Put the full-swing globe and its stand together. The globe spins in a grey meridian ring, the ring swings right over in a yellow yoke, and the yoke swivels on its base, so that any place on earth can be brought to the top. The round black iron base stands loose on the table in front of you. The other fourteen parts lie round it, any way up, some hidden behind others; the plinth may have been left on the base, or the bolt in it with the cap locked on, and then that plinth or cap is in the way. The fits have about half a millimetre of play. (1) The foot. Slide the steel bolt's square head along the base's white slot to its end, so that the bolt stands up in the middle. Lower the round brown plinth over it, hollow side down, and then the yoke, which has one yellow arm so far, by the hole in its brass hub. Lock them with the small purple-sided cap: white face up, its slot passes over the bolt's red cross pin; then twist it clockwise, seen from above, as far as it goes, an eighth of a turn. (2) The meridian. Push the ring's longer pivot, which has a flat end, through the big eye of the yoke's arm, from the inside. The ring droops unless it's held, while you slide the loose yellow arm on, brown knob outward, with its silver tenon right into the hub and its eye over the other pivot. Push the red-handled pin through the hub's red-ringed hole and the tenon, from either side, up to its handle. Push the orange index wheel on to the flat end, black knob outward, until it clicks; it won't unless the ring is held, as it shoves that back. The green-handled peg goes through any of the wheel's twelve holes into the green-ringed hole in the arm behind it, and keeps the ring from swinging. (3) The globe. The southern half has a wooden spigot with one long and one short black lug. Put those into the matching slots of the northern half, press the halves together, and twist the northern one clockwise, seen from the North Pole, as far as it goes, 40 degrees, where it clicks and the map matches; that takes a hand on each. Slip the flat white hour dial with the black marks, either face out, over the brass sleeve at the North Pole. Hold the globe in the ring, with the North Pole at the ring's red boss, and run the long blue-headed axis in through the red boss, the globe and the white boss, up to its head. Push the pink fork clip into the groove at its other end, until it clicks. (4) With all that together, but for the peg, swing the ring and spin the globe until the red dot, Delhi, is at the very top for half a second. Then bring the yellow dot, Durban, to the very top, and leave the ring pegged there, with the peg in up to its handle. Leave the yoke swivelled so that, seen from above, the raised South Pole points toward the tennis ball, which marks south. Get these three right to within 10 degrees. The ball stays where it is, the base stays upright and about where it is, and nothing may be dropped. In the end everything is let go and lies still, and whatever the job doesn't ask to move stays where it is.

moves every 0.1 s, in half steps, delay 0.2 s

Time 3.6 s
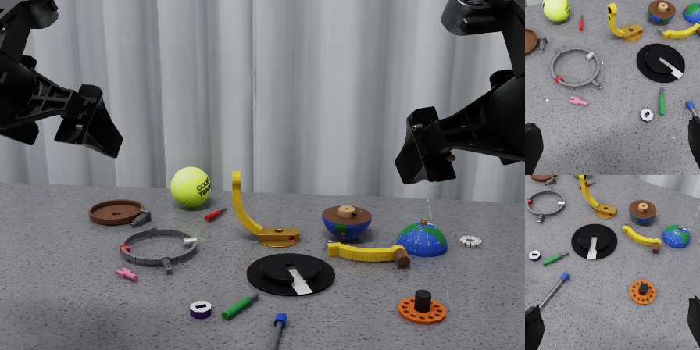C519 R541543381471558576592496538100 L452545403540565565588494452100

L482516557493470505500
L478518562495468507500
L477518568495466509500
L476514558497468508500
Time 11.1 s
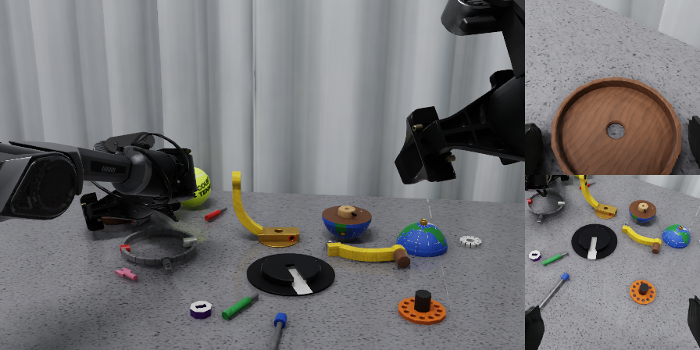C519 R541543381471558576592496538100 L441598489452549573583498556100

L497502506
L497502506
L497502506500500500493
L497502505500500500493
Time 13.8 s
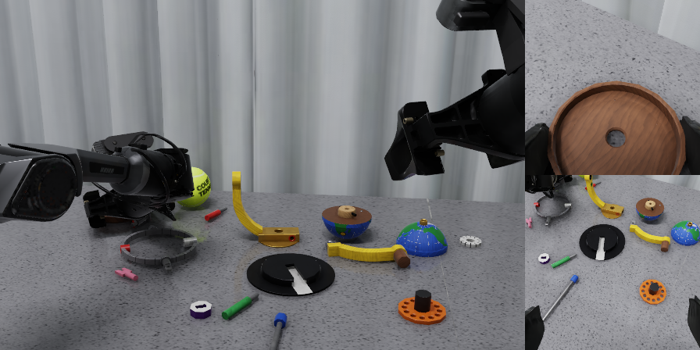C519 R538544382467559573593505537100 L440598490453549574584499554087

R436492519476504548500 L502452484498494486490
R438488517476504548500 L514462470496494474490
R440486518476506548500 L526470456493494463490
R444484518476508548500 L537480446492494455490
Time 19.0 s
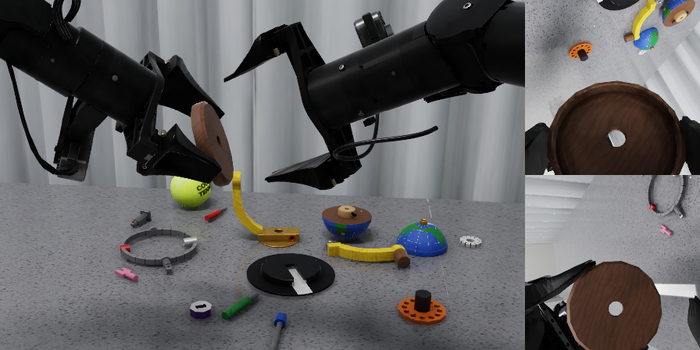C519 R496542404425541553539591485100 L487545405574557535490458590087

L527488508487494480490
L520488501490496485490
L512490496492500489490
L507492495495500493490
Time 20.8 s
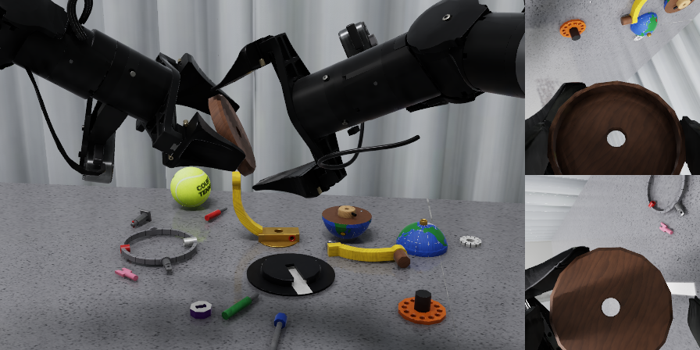C519 R493544405425541552540591485100 L492543407579551535482465592087

R498498512
R498498512
R498498512
R500498512
R499498508
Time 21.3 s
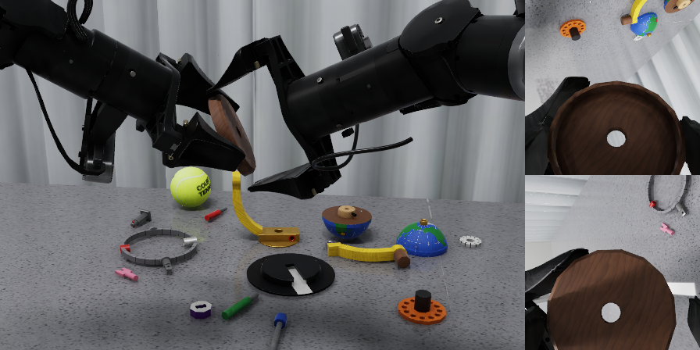C519 R492545406425541552539591485100 L492543407579551535482465592087

R501498504
hold
hold
hold
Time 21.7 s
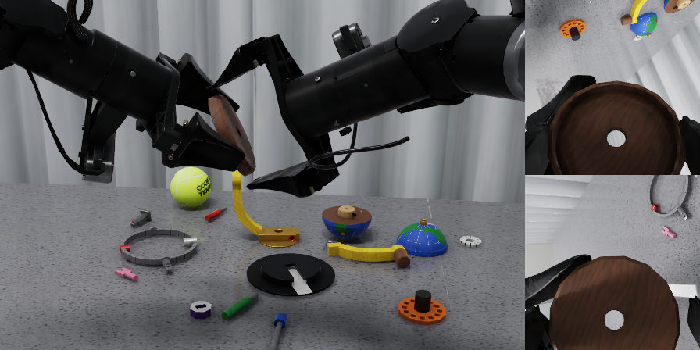C519 R491545407425541552539591485100 L492543407579551535482465592087

R500500502
R499502504
hold
hold
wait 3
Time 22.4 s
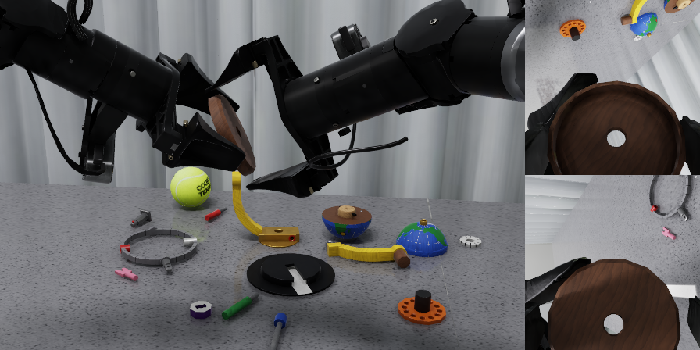C519 R491545408425541553539591485100 L492543407579551535482465592087

R500500500500502500493
R502500500500502500493
hold
hold
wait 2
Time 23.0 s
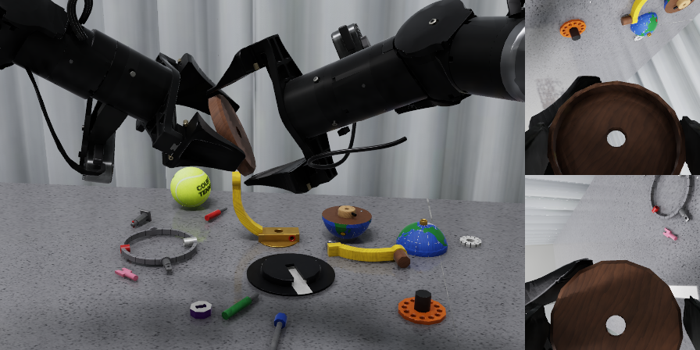C519 R491545408425540553539591485094 L492543407579551535482465592087

R502500498502500500488
R500500498502500500488
R500500498502500500494
hold
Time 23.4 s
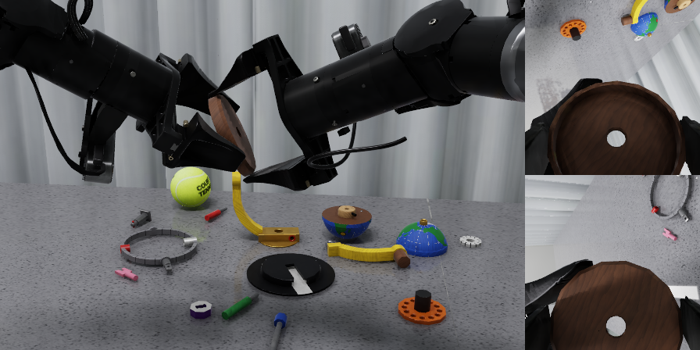C519 R491545408426540553539591485087 L492543407579551534483465592087

hold
hold
R502500498500498498460
hold
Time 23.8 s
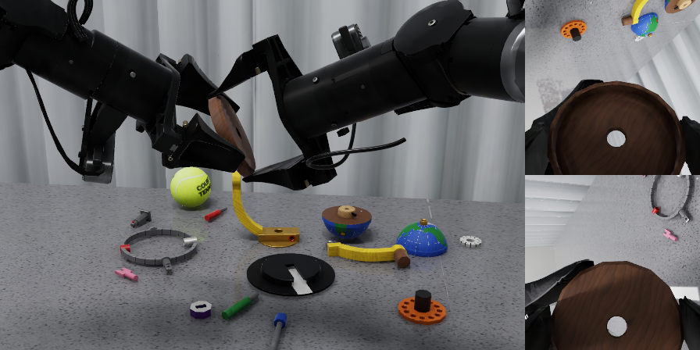C519 R491545408426540554538591485086 L492544407579551534483465592087

hold
R497500496
R497500496
hold
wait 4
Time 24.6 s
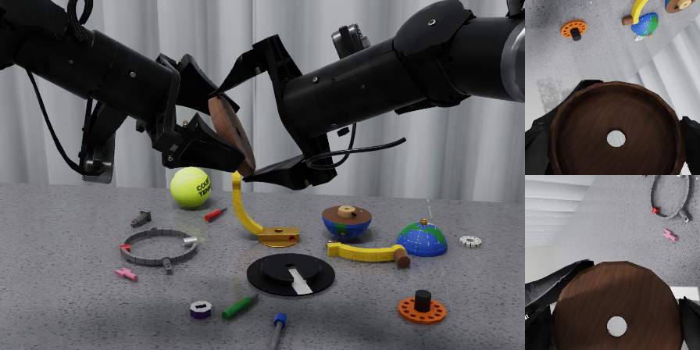C519 R491545408426540554539591485086 L492544407579551534483465592087

hold
L498500500502500500514
L498500500502500500513
L498500500502500502511
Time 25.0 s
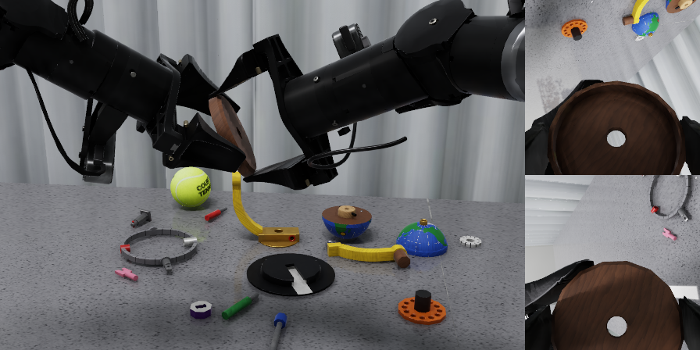C519 R491545408426541553539591485086 L492543407579551534483465592087

R503498506
R503496508499504504490
R501496506499504504490
R501498504 L479488493
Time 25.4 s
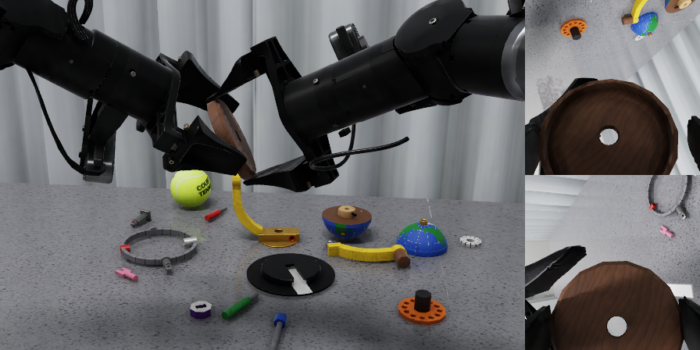C519 R491545407425542552541590486086 L492543407579551534482465592099

R501496504 L459476483
R501498504 L449472479
L450472475
L451496468508510511460
L450516460517516520460
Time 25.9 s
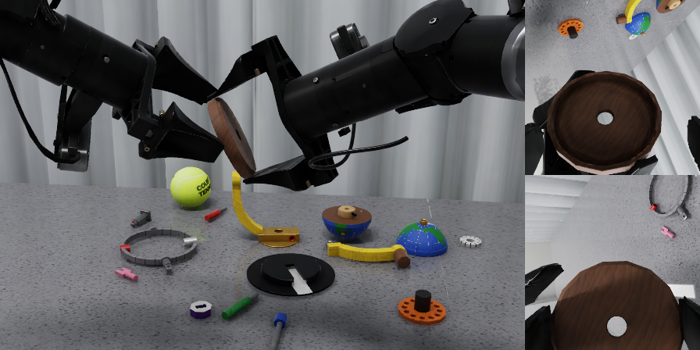C519 R491545407425541552540591486086 L486539406578550536481464591099

L445536455524522529460
L441550454525524535462
L439558452526524539475
L441562452526526539491
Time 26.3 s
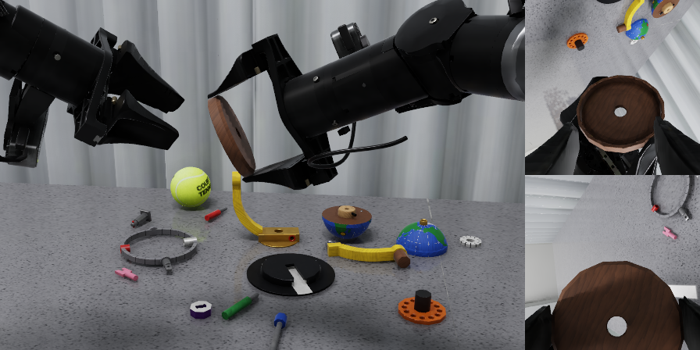C519 R491545407425541553539591485086 L476539400576553537490453588043

L443564453524526539500
L444566457522526539500
L452562472522528539500
L458560486521528537500
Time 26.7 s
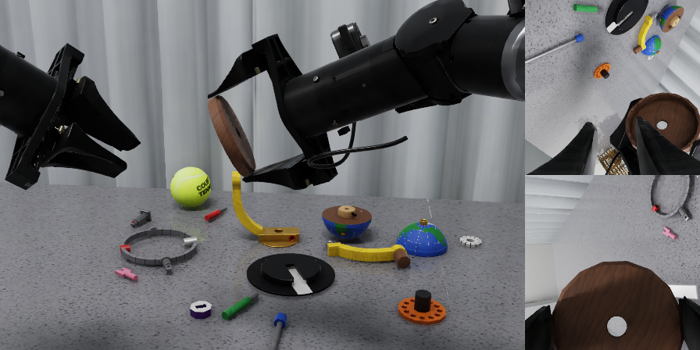C519 R491545407425541553539591485086 L466546392570560539510438578026

L472550516525528535500
L483542539527528533500
L493532566528528530500
L500530587528526530500
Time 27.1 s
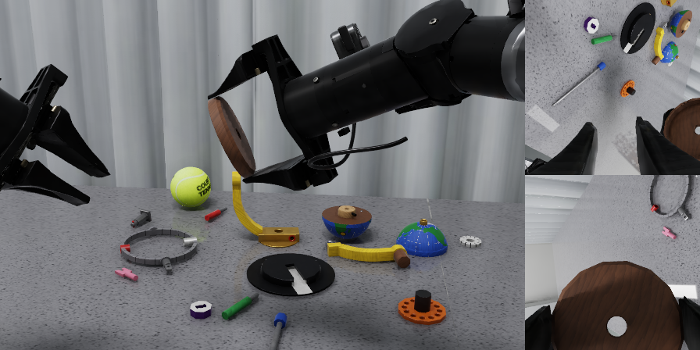C519 R491545407425541553539591485086 L460551389564566540532430564026

L501524599530526528500
L502522601532524528500
L500518575523518521500
L500520573523518521500
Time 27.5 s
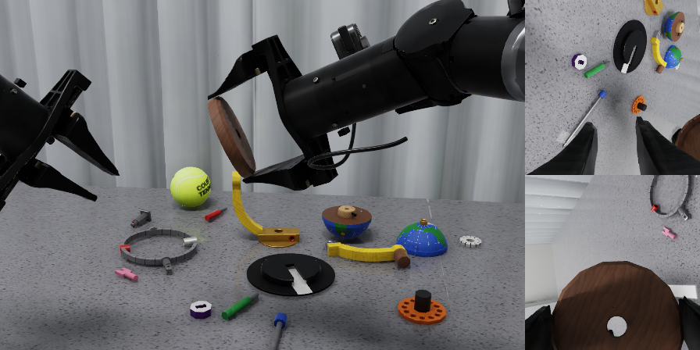C519 R491545407425541553539591485086 L459555401561567543550426545026

L499522579525518523500
L497520567521516519500
L496522571521516521500
L495524577524518525500
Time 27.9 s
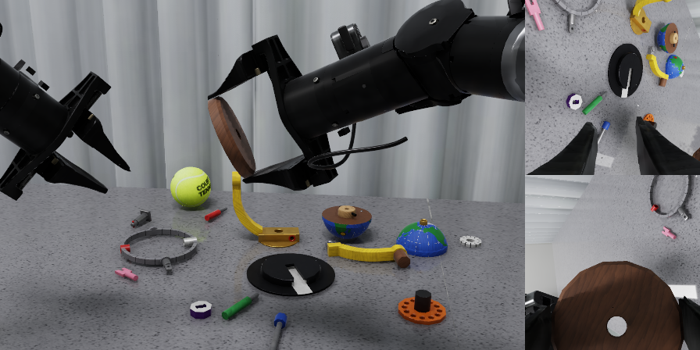C519 R491545407425541553539591485086 L459557413558567546562427529026

L497520565521516521500
L495524567523516523500
L492526576526518527500
L493522564521516521500
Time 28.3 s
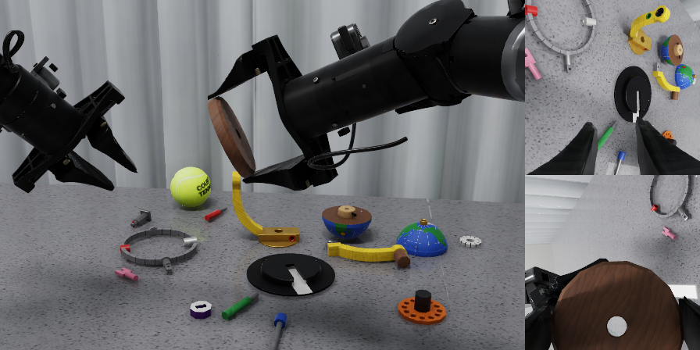C519 R491545407425541553539591485086 L459560423555567549571431515026

L489524566524516525500
L488528572524518527500
L490520560521516523500
L486524562522516525500
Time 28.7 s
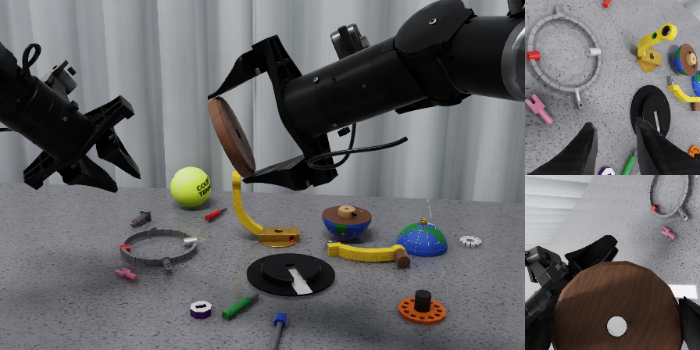C519 R491545407425541553539591485086 L457565433552568552579439501026

L485526569524518527500
L488520558521514523500
L484524561524516525500
L483526565524516529500
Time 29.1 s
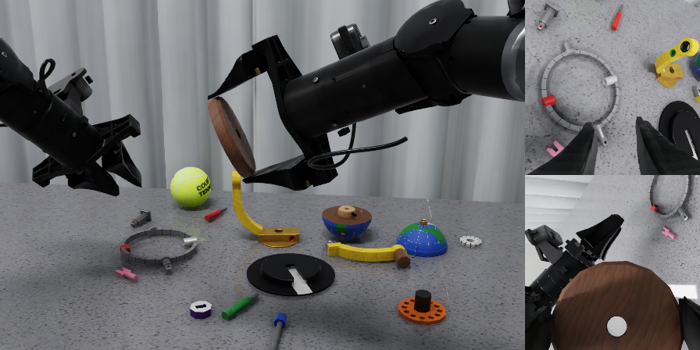C519 R491545407425541553539591485086 L455571444548569555586451488026

L485518555522516525500
L482520557522516527500
L478524564524518531500
L481516553522514527500
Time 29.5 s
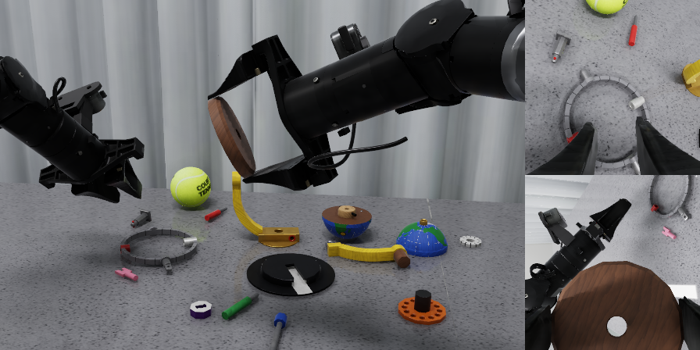C519 R491545407425541553539591485085 L453577453544570557590463476026

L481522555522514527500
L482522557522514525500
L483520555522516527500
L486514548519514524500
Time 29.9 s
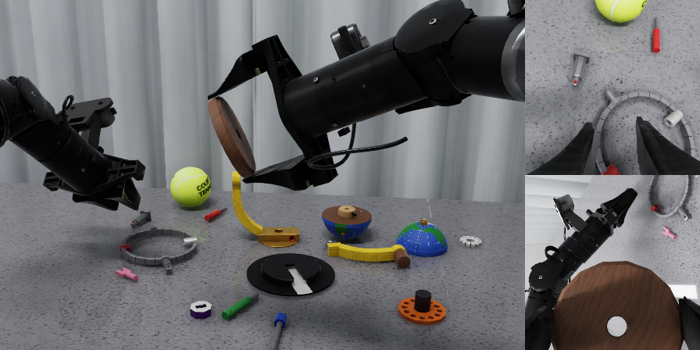C519 R491545407425541553539591485085 L450585461539570560592478466026

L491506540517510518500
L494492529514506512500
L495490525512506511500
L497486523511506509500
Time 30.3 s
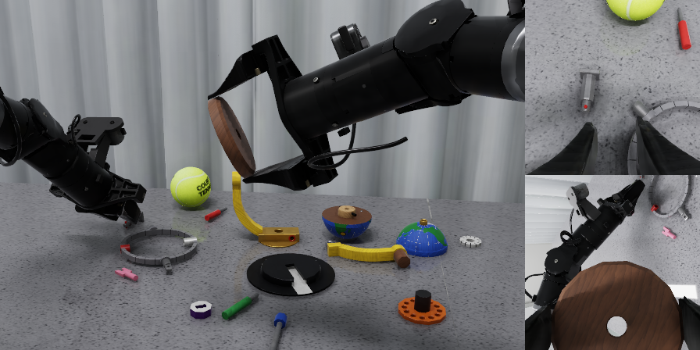C519 R491545407425541553539591485085 L448592468536571561591490459026

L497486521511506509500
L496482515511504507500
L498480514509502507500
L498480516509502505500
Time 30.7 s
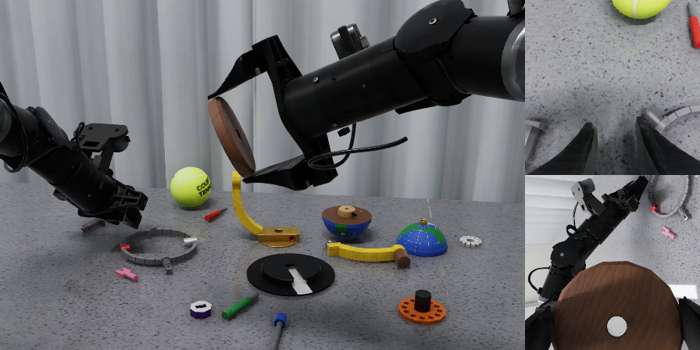C519 R491545407425541553539591485085 L448595471535571562590493457026

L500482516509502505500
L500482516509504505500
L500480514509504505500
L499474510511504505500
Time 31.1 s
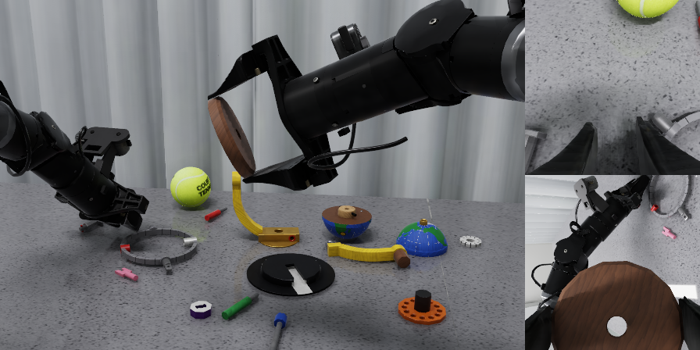C519 R491545407425541553539591485085 L448597473534571562590494458026

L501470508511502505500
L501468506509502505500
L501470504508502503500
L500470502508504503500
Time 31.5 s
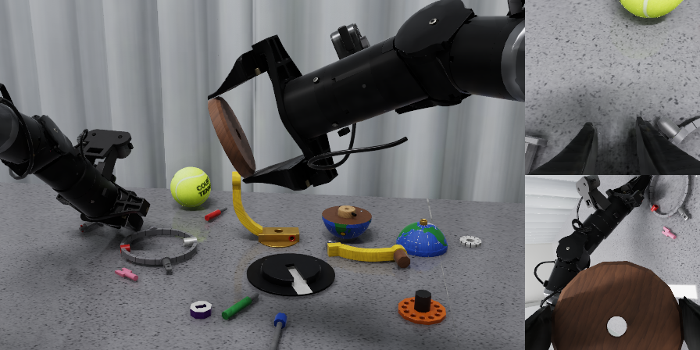C519 R491545407425541553539591485085 L448597474534570563590495458026

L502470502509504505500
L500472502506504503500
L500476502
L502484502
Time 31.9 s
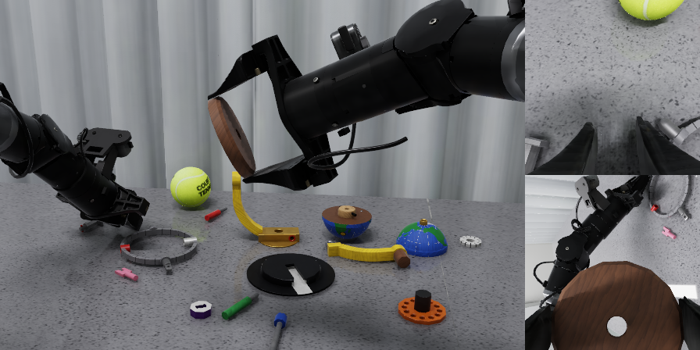C519 R491545407425541553539591485085 L448596474533570563590496457026

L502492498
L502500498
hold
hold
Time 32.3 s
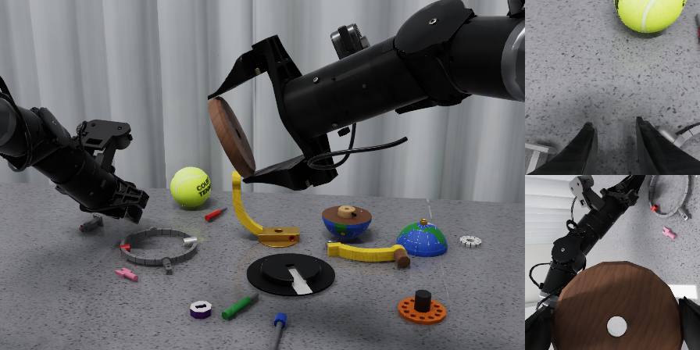C519 R491545407425541553539591485085 L448594475533569565590497456026

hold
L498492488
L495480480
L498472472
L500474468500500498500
